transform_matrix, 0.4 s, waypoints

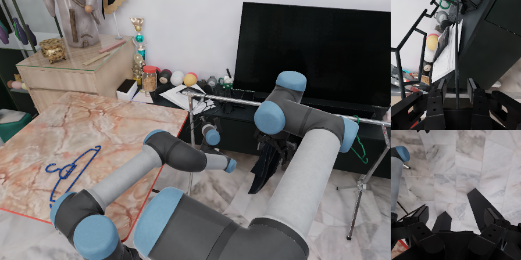R 329 -245 1069, 0 1 -100, -65 -76 -1, 85. L 954 77 672, 88 32 -36, -23 -39 -89, 33. Camera -327 -107 1710, 75 14 -65, 18 -98 0
right matrix: 0.757 -0.653 0.005 0.329 -0.653 -0.757 0.010 -0.245 -0.003 -0.010 -1.000 1.069; gripper: 0.085
left matrix: 0.428 -0.225 0.875 0.954 -0.862 -0.391 0.322 0.077 0.270 -0.892 -0.362 0.672; gripper: 0.033

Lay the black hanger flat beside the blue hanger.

left matrix: 0.425 -0.214 0.880 0.972 -0.865 -0.384 0.324 0.089 0.269 -0.898 -0.348 0.666; gripper: 0.000
